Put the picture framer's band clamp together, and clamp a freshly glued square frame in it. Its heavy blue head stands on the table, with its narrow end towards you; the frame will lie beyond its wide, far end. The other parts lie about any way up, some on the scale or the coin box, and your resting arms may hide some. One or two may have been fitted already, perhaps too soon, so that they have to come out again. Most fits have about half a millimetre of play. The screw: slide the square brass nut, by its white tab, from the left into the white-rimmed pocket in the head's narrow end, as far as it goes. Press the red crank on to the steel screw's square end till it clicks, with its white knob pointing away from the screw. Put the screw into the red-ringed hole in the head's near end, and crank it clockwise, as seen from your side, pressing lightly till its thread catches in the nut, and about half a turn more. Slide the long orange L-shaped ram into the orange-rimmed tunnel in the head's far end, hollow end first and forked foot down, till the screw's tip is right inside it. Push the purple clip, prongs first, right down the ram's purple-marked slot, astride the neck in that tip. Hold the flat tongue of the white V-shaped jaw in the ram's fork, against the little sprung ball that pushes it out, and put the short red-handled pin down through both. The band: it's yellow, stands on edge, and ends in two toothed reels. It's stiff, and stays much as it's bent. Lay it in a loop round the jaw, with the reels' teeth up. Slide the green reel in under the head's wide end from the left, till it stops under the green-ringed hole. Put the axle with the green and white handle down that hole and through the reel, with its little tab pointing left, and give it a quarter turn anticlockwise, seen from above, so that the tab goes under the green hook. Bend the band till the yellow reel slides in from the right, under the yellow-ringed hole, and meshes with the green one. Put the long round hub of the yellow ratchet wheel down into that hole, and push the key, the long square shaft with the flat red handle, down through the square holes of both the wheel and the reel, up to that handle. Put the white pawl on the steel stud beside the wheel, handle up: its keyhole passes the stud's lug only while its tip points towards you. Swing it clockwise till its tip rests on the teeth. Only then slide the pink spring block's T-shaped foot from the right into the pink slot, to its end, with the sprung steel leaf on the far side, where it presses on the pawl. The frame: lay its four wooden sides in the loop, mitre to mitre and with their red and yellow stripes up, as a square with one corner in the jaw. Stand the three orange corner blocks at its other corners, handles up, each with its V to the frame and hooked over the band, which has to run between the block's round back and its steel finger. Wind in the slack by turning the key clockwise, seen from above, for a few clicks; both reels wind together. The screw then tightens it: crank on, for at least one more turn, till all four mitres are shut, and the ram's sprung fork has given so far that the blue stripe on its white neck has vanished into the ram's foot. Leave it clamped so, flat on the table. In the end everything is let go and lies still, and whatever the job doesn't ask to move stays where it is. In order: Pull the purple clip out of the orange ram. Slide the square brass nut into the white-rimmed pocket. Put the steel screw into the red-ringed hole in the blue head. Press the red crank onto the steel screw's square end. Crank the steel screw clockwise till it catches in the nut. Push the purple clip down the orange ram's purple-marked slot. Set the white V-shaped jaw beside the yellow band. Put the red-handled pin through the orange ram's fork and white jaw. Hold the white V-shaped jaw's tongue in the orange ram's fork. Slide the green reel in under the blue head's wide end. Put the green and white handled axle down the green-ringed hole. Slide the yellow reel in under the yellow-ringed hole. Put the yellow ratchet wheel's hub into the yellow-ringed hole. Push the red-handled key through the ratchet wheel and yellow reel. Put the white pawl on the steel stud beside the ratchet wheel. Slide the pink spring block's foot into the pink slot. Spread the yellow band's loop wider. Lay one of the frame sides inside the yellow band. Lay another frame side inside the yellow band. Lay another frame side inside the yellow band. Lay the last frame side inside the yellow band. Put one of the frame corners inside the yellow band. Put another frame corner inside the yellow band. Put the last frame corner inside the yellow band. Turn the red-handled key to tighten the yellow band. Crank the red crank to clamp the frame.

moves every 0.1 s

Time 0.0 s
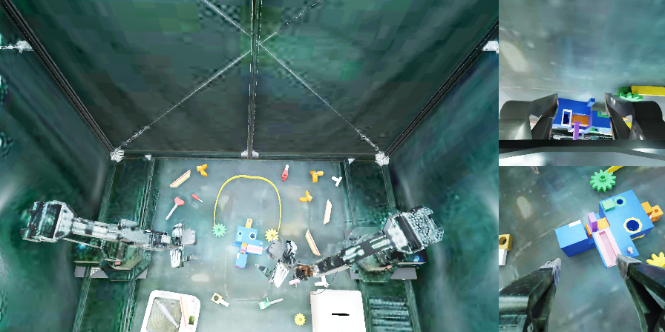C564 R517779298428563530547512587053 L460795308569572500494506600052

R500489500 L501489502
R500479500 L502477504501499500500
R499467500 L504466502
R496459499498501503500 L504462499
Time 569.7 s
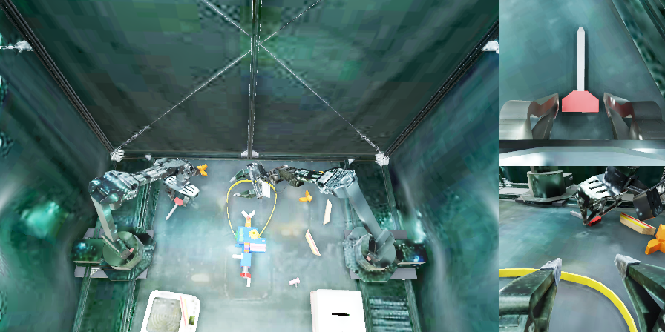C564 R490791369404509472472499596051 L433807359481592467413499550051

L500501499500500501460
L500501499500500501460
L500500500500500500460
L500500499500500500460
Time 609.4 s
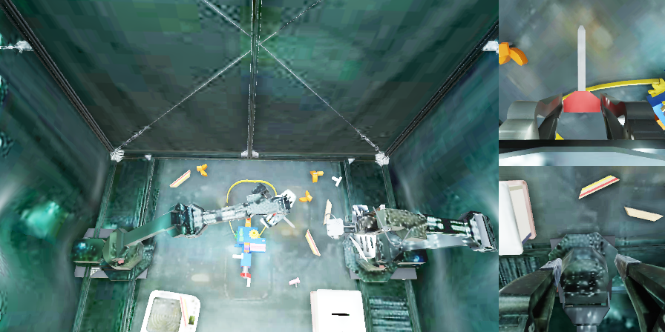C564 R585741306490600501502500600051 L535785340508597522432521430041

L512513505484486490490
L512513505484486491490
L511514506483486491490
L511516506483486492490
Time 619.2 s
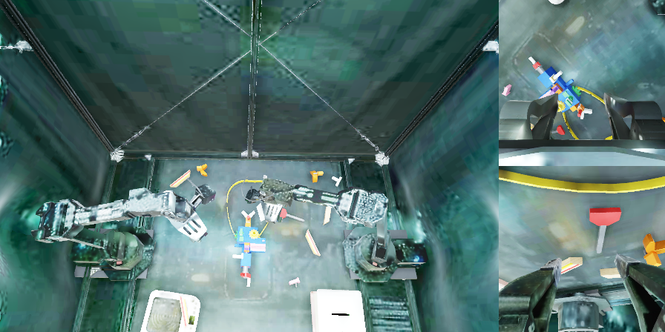C564 R539788342535593487534501594051 L462734310516599496430514570051

R492520519500503499500 L466508494504520504500
R493509513 L462509495505522504500
R495499508 L462511495505522504500
R495491503501500503500 L462513496505522504500
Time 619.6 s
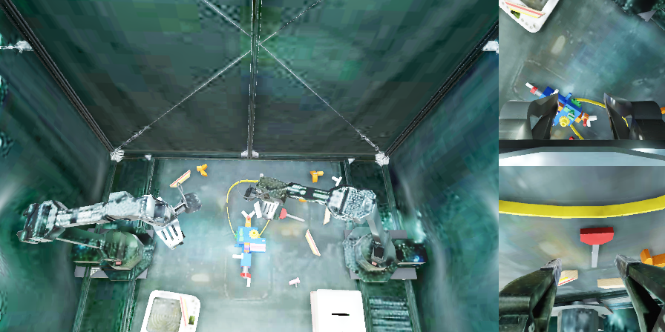C564 R538794345537592485536501593051 L448734308515599498450509586051

R496490502501499503500 L462514497504522505500
R496489502501499503500 L463515498504522505500
R496489502502499503500 L466516498504521505500
R496489502502500503500 L478514498503514505500
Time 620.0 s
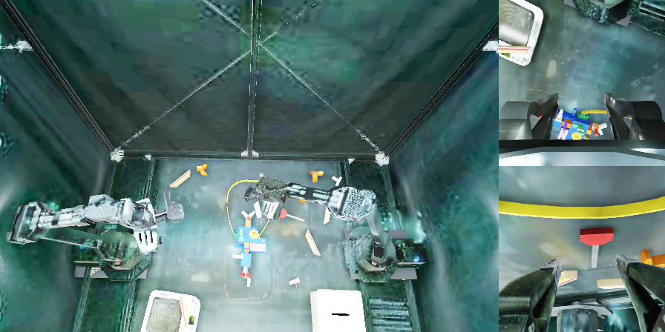C564 R538795345537592485536501593051 L435736308514599499473505596051

R495489502501500503500 L483514499503512505500
R496489501501500503500 L484515500503512505500
R496489502502500503500 L484514499502512505500
R496489502502500503500 L487513499502510506500
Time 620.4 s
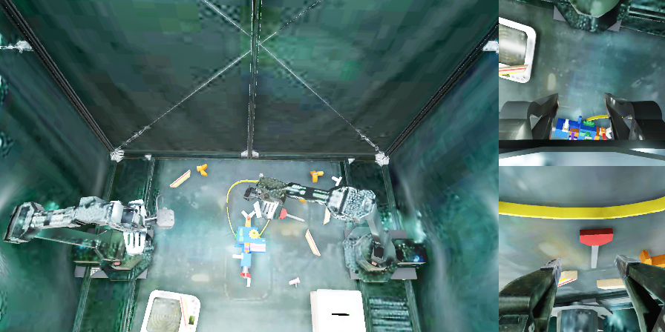C564 R538795345537592485536500593051 L428738308513599500487502599051

R496489501501500503500 L494512499501506506500
R496489501501499503500 L496511500502506505500
R496489502502500503500 L496511500502506505500
R496489502502500503500 L495511499501506505500
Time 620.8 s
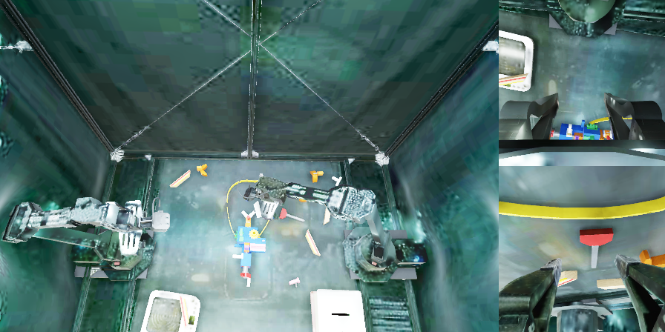C564 R538795345537592485536500593051 L425739308513599500493501600051

R496489501501500503500 L495511499501506505500
R496489501501500503500 L495511499501506505500
R496489502502500503500 L496511499501505505500
R496489502502500503500 L498510499501504505500
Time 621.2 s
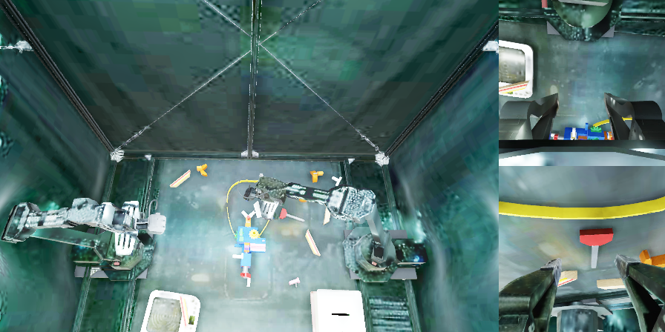C564 R538795345537592485536500593051 L422739308513599500498500600051

R496489501501499503500 L501509500501502505500
R496489501501499503500 L503508499501502505500
R496489501501500503500 L504508500501501505500
R496489502502500503500 L504508499501501505500
R496489502502500503500 L504508499500501505500
R496489501501500503500 L503508499500501505500
R496489501501500503500 L504508499500501505500
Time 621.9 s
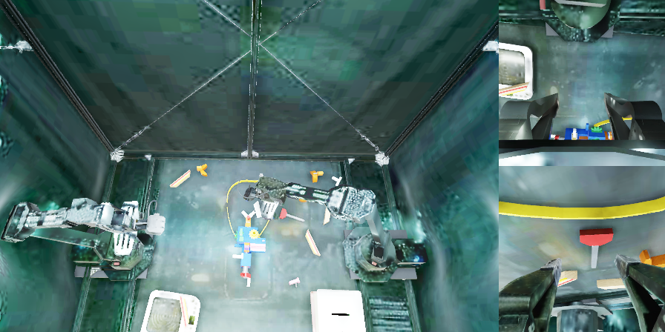C564 R538795345537592485536500593051 L422740308513599501500499600051

R497489502 L504508499501501505500
R496489502502500503500 L504508499501501505500
R497489502502500503500 L503508499500501505500
R496489502501500503500 L503508499500500505500
R496489501501499503500 L504508499500500506500
R497489502 L504508500500500506500
R496489501502500503500 L504508500500500505500
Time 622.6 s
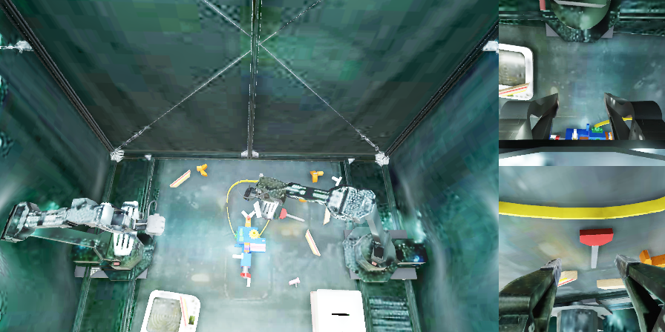C564 R538795345537592485536501593051 L422740308513599501500499600051

R496489501502500503500 L504508500500500505500
R496489501502500503500 L504508499500500505500
R496489502501500503500 L504508499501501505500
R496489501 L504508499501501505500
R496489501 L504508499500500505500
